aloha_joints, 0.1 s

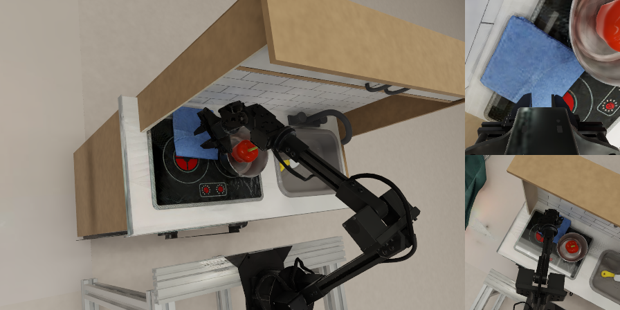R joints 19 24 16 0 49 78, 323 112 59, 2 0 -100, -86 -50 -2, 22. Camera 146 500 700, 18 -57 -80, -11 -82 56
[0.327, 0.426, 0.273, -0.007, 0.847, 1.370, 0.40]

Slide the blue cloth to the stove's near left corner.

[0.341, 0.434, 0.290, -0.008, 0.829, 1.381, 0.38]
